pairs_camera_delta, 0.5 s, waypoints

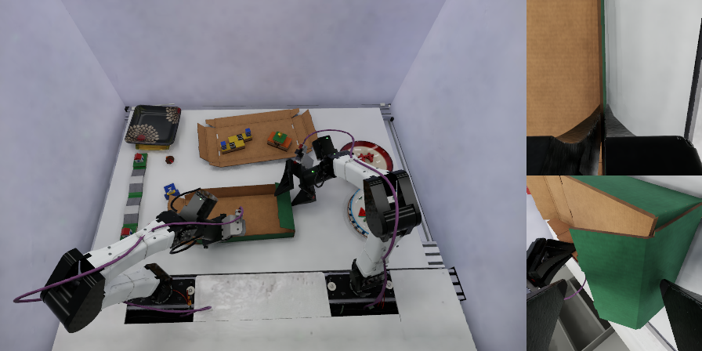R 76 70 970, -78 35 52, 62 41 67, 92. L -123 204 936, 61 33 72, 8 88 -47, 2. Camera 953, 1 -51 -86

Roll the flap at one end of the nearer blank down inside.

R: position x=-1 y=-6 z=+3 rotation rx=+1.0 ry=-0.9 rz=-0.6 | L: position x=+1 y=+8 z=+0 rotation rx=-0.3 ry=+0.9 rz=+2.6 grip=-2
